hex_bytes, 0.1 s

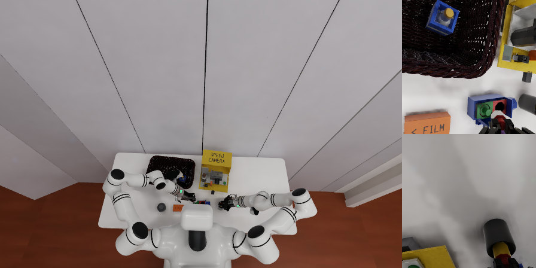R 145 1357 339, -49 85 16, -32 -1 -95, 12. L -34 1325 356, 49 87 -4, 87 -49 3, 12. Camera 1435, 1 85 52, 100 -1 0

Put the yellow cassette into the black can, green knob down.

81580081C800800800FFF800800800800800800FFF
